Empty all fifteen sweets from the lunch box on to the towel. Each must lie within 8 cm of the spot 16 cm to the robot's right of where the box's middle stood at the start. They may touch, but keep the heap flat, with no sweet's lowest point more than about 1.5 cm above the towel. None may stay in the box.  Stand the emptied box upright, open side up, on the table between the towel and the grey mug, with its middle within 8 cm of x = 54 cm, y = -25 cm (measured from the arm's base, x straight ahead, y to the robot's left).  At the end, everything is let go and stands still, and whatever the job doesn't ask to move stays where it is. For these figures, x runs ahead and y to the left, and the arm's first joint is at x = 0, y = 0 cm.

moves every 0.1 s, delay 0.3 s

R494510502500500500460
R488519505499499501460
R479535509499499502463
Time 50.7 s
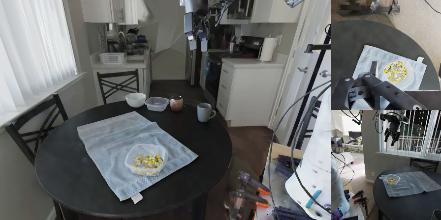C525 R527521406510596475444485419088e616458353

R471547512498498503474
R465558513497497503484
R462564514496496504494
R460567516496495504500
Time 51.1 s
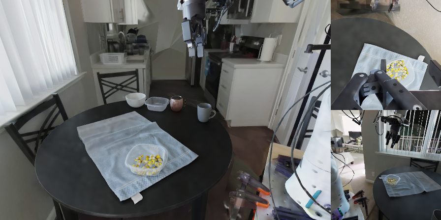C525 R524527408509596475444484419055e612458355

R460567516496495505500
R461566517496495506500
R461565517495494506500
R462565518495494507500
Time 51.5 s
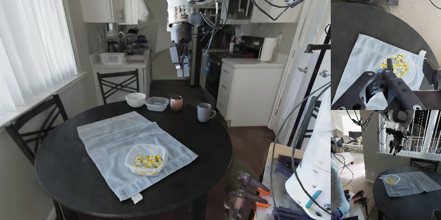C525 R513547412507596472447480417048e603460361

R462564519495494507500
R462564522494494508500
R462564523494493508500
R463565525494493509500
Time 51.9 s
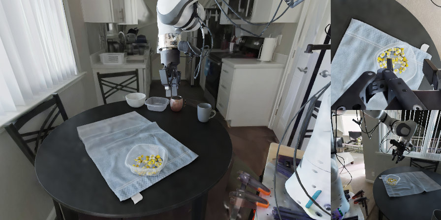C525 R503567416504595468453473416048e591465369

R463566526493492509500
R465567526492491510500
R465568526492491511500
R469564526491490512500
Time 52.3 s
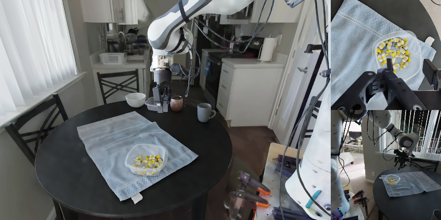C525 R495587421500593462460465415048e579473378

R473560525491490512500
R478549522492491512500
R482540519493492511500
R485527515494494509500
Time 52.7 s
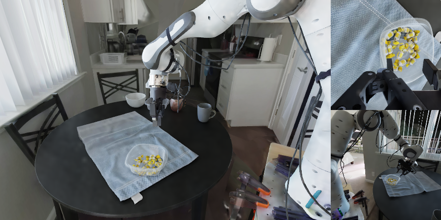C525 R488607427496589454472455415048e569485389

R488517511495495508500
R489507506496497505500
R491501503497498504500
R493497500497498503500
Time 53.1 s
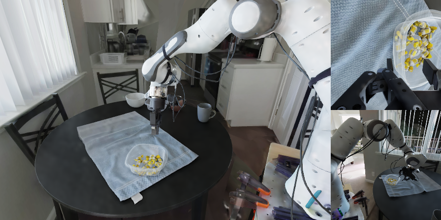C525 R486619432492586449481448416048e565495397

R494495499498499502500
R496496499498499502500
R497496499
R497497499
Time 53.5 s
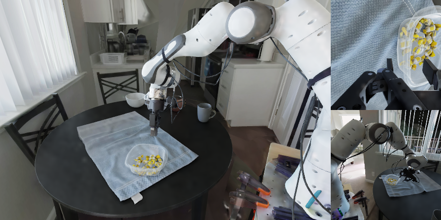C525 R485620432491585448483448417048e565497398

R497497499
R497497499
R497497499
R497497499
R498497500
R499498500
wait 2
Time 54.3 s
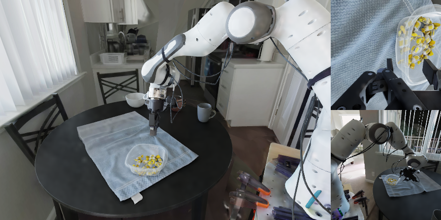C525 R484619432490585447484447417048e565497399

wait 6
R499510494
R497520488
R496529483
R496536480
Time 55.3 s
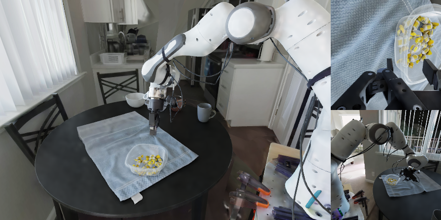C525 R484619432490584447485446417048e564498399

R496534482
R498530484
R499521489
R500514493503501500500
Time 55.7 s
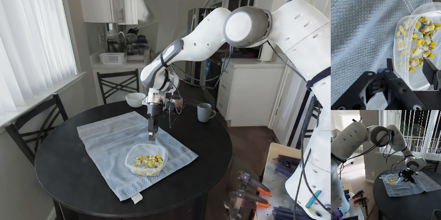C525 R483627427490583444485444419048e563501400

R501508496503501500500
R502506498503501500500
R502504499503501500500
R502504499503500500500
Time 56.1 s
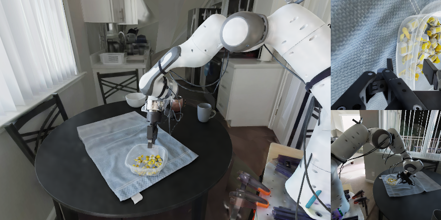C525 R482632424490582444485443419048e561504400

R502504499503500500500
R502504499503500500500
R502504499503501500500
R502504499503501500500
R502503498503501500500
R502502498
R502501499
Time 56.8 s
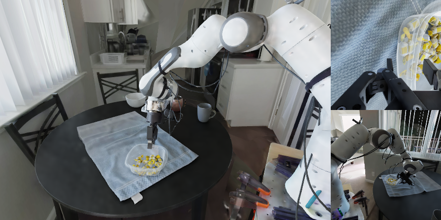C525 R482632424490583444485444419048e561504400

R502501499
R502500499
R502500499
R502500499
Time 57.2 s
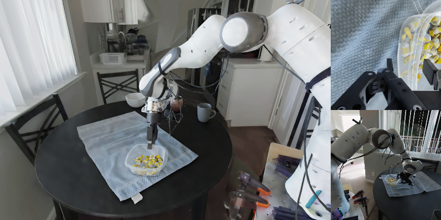C525 R482633424490583445485444419048e561504400

R502500499
R502500499
R503500498
R503499498
R503497499
R503496500
R503496500
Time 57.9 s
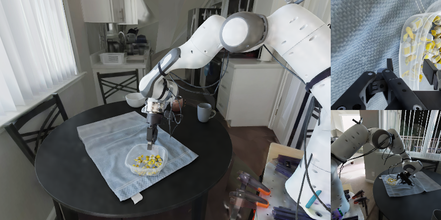C525 R482634423489583446484445418048e561504399

R503496500
R503496500501500499460
R503496500501500499460
R503496500501500499460
R503496501501500499464
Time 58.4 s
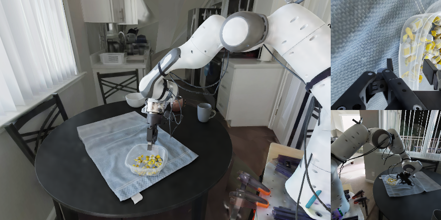C525 R482634423489584446484445418046e561504399

R503497501500500499474
R503498501500500499484
R503498501500500499485
R503498501500500499485
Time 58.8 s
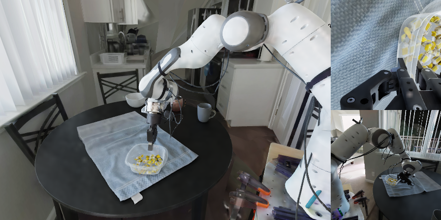C525 R481633423490584446485445418016e561503399

R503498501
R503498501
R503498501
R502498501
R504490502
R505482503501501499490
R512472510503503499490
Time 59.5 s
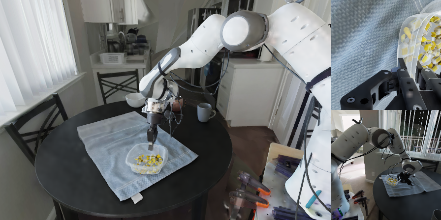C525 R482633423490584446484445418016e561503399

R520465516505506498490
R531460526510509497490
R539459533514513495490
R545462535517514493490
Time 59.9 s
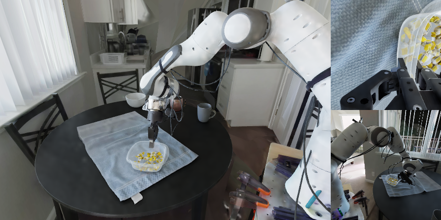C525 R484629427489585449483448417016e563499397

R548466534520515492490
R547471530521515490490
R544474526522515490490
R539477522521514489490
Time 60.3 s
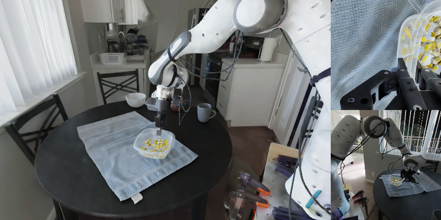C525 R495618440487592464470462413016e569487392

R535478520521514488490
R530480517521513487490
R526480516522513487490
R520482513522512487490
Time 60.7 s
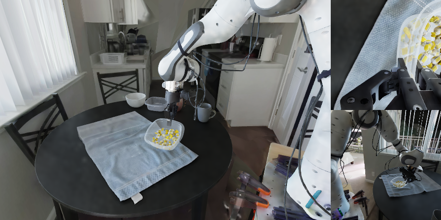C525 R508611449493599486454485413016e574478384

R516482511522511487490
R511484509522510486490
R507485508522510485490
R502487506520509486490
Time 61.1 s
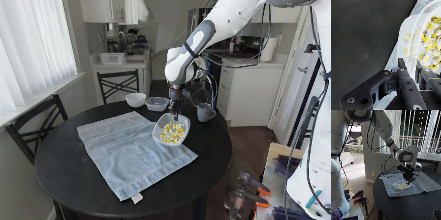C525 R516606454507599508443511418016e575474377

R499489504519508485490
R498490504516507486490
R496490506515506486490
R493491510513504489490
